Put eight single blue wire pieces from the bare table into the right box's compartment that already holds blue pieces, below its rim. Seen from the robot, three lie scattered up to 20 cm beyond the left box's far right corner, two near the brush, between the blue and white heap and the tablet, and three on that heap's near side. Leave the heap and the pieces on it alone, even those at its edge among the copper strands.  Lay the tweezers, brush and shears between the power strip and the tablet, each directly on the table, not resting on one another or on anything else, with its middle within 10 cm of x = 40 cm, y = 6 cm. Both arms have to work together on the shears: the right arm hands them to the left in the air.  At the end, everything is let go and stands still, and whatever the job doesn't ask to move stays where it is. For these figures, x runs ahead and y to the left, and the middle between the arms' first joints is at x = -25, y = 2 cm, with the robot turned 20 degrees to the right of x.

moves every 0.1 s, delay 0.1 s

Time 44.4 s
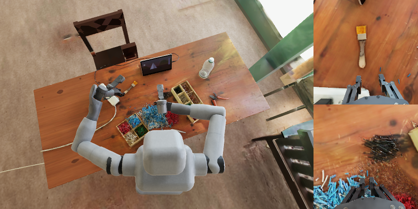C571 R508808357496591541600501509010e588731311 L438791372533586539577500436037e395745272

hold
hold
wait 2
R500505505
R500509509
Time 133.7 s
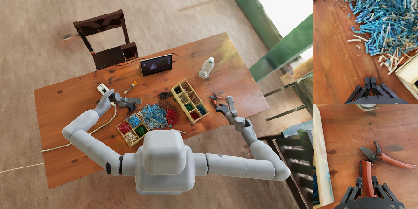C571 R618802350479567571596500528022e638708240 L462816348547588500500500400003e394721286

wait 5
L506486499
L512471499500499500500
L528461499501498497500
L539461498501497495500
L541468497501497495500
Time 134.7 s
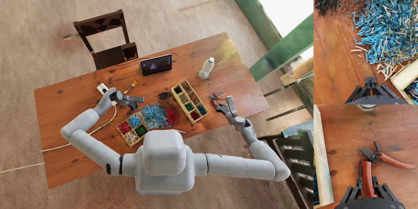C571 R618802350479567571596500528022e638708240 L469806347548588501504499400003e394719286

L538473498501498496500
L537481497501498497500
L537486497501498497500e509511509
L538493495500499496500e510515509
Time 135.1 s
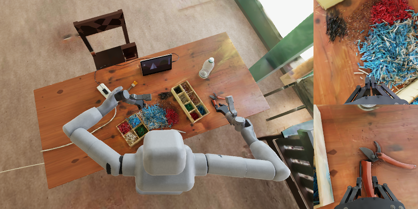C571 R618802350479567571596500528022e638708240 L485796347552585505509500400003e397719290

L539497495500498495500
L538499494500498496500
L538499494500498497500
L538498494500498496500
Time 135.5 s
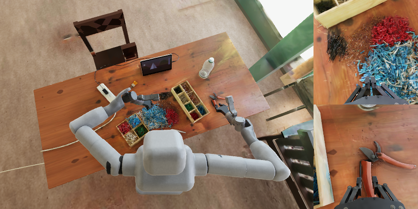C571 R618802350479567571596500528022e638708240 L500796347556583508513500401003e402725294

L538498494500498496500
L538499494500497496500
L538498494500498496500
L537498493500498496500
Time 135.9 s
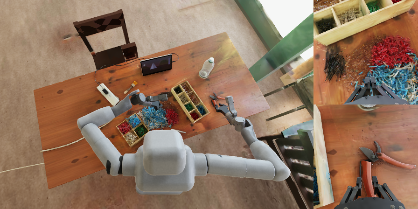C571 R618802350479567571596500528022e638708240 L515796346560579510517500401003e409731299

L537498495500497497500e521523506
L537499495500497497500e523524505
L538498495500497496500
L537499495500498496500
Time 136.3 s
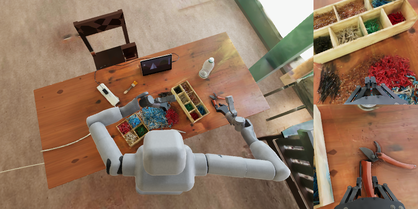C571 R618802350479567571596500528022e638708240 L528796345562577514521501402003e416738301

L537499496500498496500
L536499496500497496500
L536499496500497496500
L536499495500497497500
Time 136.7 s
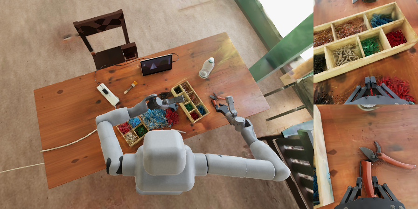C571 R618802350479567571596500528022e638708240 L543796345565574517525501403003e426744304

L536499495500497497500
L537498495500497496500
L536499496500497496500
L537499495500497496500
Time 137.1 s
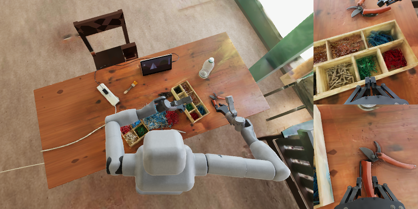C571 R618802350479567571596500528022e638708240 L558796344568571521529501404003e438750304

L536499496501497497500
L536499496501497497500
L536499496500497496500
L536499496500497496500
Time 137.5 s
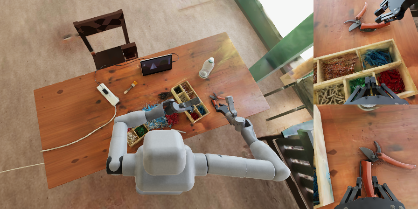C571 R618802350479567571596500528022e638708240 L574796343570567525534500406003e452754304

L533500497501497497500
L521500497
L516503498
L516505500500499499500
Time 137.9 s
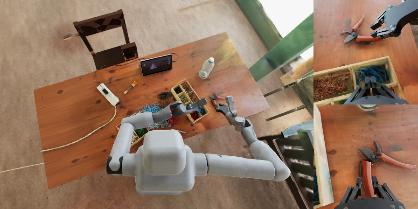C571 R618802350479567571596500528022e638708240 L584796342571565528536500407003e460755302

L512503499
L507507500
L506509502500499499500
L505510500
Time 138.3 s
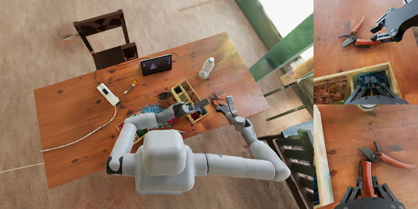C571 R618802350479567571596500528022e638708240 L588799343572563529538500407003e465755302

L504508499e503496503
L504506500e502494504
L503504503
L503505502
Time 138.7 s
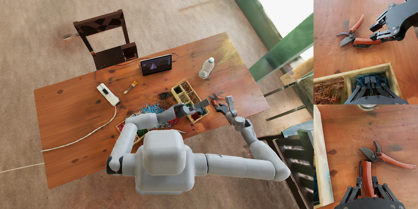C571 R618802350479567571596500528022e638708240 L589802343572563529538500407003e466754302

L504505501
L502503500
hold
hold
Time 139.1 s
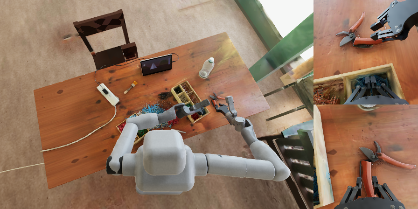C571 R618802350479567571596500528022e638708240 L590804343572564529538500407003e467754302

hold
hold
L501499500500500500522
L501499500500500500522
L500499500500500500515
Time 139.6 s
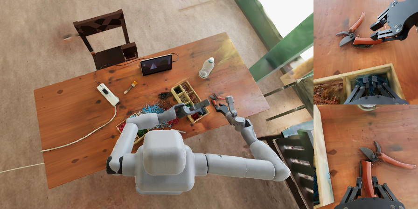C571 R618802350479567571596500528022e638708240 L590804343572563529538500407014e467754302

hold
hold
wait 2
L498485499
L496471498500501501500
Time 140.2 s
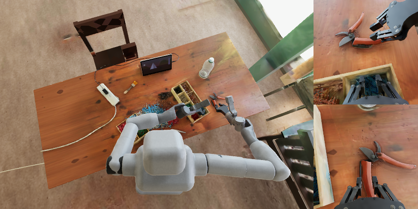C571 R618802350479567571596500528022e638708240 L590803343571564529538500407023e467754302

L492474493500504501500
L486485490500506502500
L478495484499508505500
L474497480499509506500
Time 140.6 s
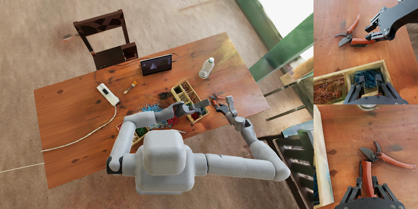C571 R618802350479567571596500528022e638708240 L584795338570567522530500405023e461751305

L472498479499510506500
L472499479499510506500
L472499479499510506500
L472500478499510506500
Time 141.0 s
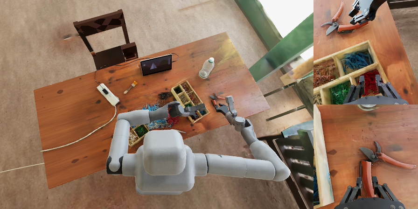C571 R618802350479567571596500528022e638708240 L573795328566574511516500401023e452747308

L472502480500510506500e480480511
L472505479500510506500e481478510
L471509481501510507500
L472512480501509506500
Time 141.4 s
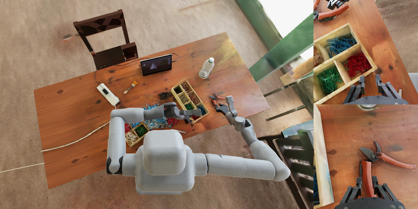C571 R618802350479567571596500528022e638708240 L562797319560580501502499400023e444741311

L473513481501509506500
L473513480501509506500
L475512483501508506500
L479511484501507505500e493482505
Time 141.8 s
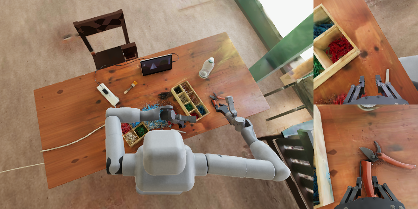C571 R618802350479567571596500528022e638708240 L552803310553585494490500401023e439736312

L483508488501506504500e495482506
L490504495501504502500
L492504496501503502500
L491504494501503502500
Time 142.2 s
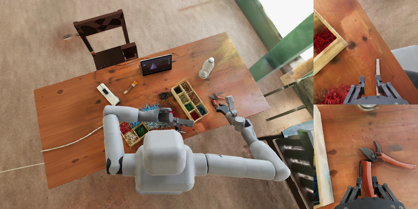C571 R618802350479567571596500528022e638708240 L547805307549587492484500401023e437732313

L491504493500503502500
L493503495
L495503497501502501500e500489503
L495503497501502501500e501487504
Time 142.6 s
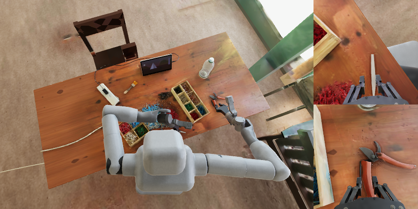C571 R618802350479567571596500528022e638708240 L544807304547588490481500402023e436731313

L494502497501502502500
L495502495500502501500
L497502497
L498501499
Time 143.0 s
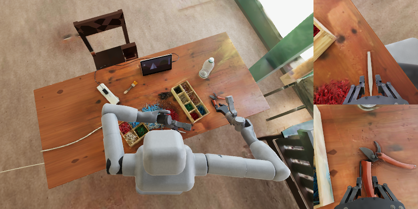C571 R618802350479567571596500528022e638708240 L542808303546588490478500402023e436728314

hold
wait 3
L503506499
L506511498
L506512498500501501500
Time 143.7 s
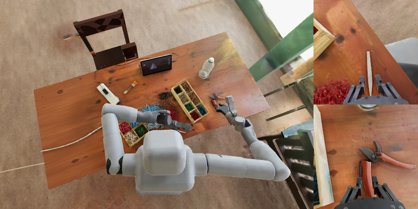C571 R618802350479567571596500528022e638708240 L543809303546588490478500402023e436728314

L504508499
L502507499
L502508499
L502508500
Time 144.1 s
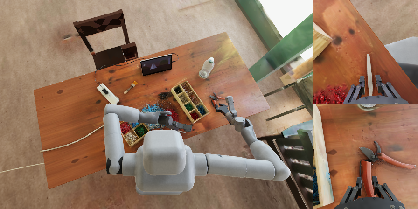C571 R618802350479567571596500528022e638708240 L544812302545589490477500403023e439730314

L502508500
L501508500
L501507499
L501504500
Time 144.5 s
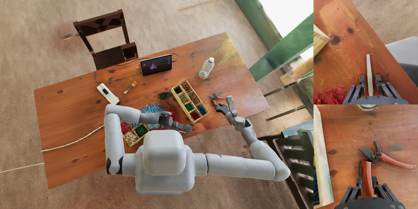C571 R618802350479567571596500528022e638708240 L544815302545589489477500403023e439731314

L501503500
L500503500
L500503500
L500503500
L500503500
L500503500
L500503500
L500503500
L500503500
L500503500
L499503500
L499503500
L500503500500500500477
L500503500500500500477
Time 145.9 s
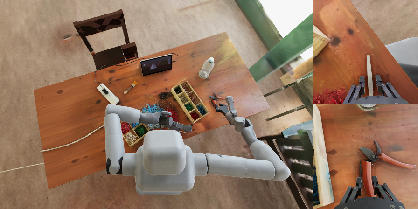C571 R618802350479567571596500528022e638708240 L545815302545588489477500403018e440731314

L500502501500499500488
L500501501500499500492
L499501500500500500492
L499501500500500501492
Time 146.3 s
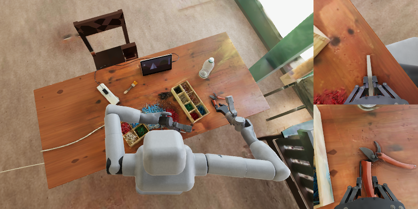C571 R618802350479567571596500528022e638708240 L545815302546588490477501403008e440732314

hold
hold
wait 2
L497487504500498500492
L494472507
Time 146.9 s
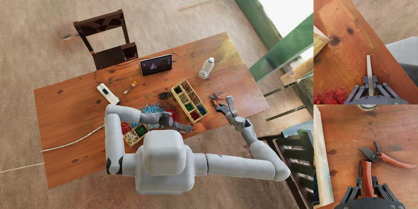C571 R618802350479567571596500528022e638708240 L544814302544589489478499402008e438731314

L490471515501495499492
L484479520500493499492
L479489524500492499492
L478493526501492499492
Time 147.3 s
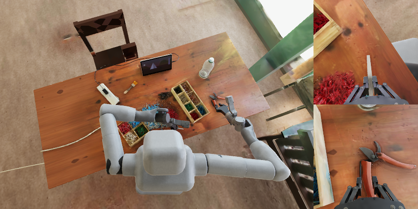C571 R618802350479567571596500528022e638708240 L537806309546589494487500401008e431727312

L478497525500491499492
L478498525500491499492
L477498526501491500492
L477498526501491500492
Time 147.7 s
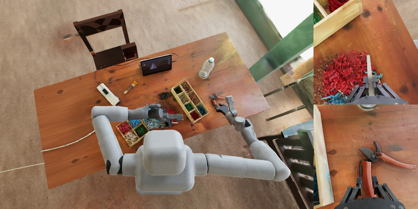C571 R618802350479567571596500528022e638708240 L527806319546589500499500400008e421726309

L478497526500491499492
L478498526500491499492
L477498528501491500492
L477498527500491500492
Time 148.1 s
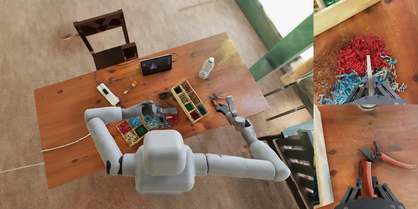C571 R618802350479567571596500528022e638708240 L518806327546589505510500401008e415724305

L477498527500490499492
L476499528501490499492
L476499528501491500492
L476499527500491500492
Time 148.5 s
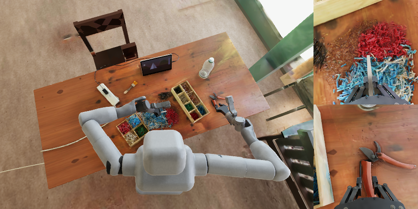C571 R618802350479567571596500528022e638708240 L507806339544589511525500403008e408723301

L477498528500490499492
L476498528501490499492
L476499527501491500492
L476500527500491500492
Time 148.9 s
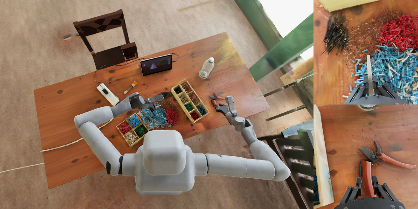C571 R618802350479567571596500528022e638708240 L498806348543589517536500407008e405722298

L477500527500491499492
L476501528501490500492
L476502527501490500492
L476502526500491500492
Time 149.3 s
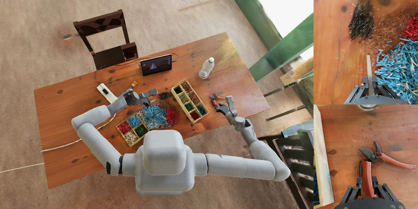C571 R618802350479567571596500528022e638708240 L487806359540589523549500413008e403722296

L475502527500491500492
L476502527501491499492e497507496
L476502527501491499492e498508496
L475504525500490500492
